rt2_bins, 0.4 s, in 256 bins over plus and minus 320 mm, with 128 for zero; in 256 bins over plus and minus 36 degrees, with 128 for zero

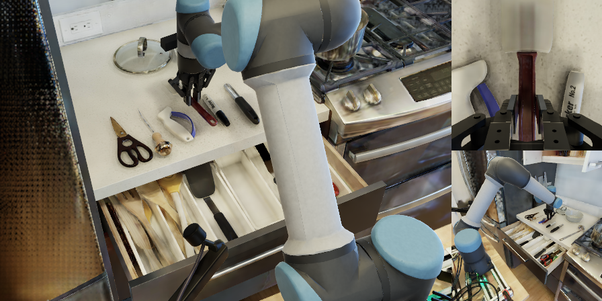R 730 66 52, 8 2 -100, 14 -99 0, 18. Camera -374 508 982, 65 -32 -69, -44 -90 0

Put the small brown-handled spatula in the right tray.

0 125 128 132 128 128 128 255
